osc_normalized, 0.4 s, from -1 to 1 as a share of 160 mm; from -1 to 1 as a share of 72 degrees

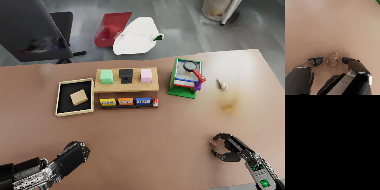R 196 -342 16, 34 62 -71, 88 -48 0, 43, tips 15 17 150, 1 80 147, -6 34 78, -21 38 75, -39 42 75. L 230 216 81, 56 12 -82, 20 -98 0, 53, tips -46 6 141, -34 80 137, -20 31 71, -5 35 68, 12 40 69. Camera 134 -23 667, 46 -6 -89, -12 -99 0

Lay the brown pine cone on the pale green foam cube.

[0.003, 0.013, -0.014, -0.002, 0.002, 0.002, 0.67, 0.000, 0.049, -0.011, -0.003, -0.061, -0.013, 0.000, 0.000, 0.000, 0.000, 0.000, 0.000, 0.000, 0.000, 0.000, 0.000, 0.000, 0.000, 0.000, 0.000, 0.000, -0.03, 0.000, 0.000, 0.000, 0.000, 0.000, 0.000, 0.000, 0.000, 0.000, 0.000, 0.000, 0.000, 0.000, 0.000, 0.000]
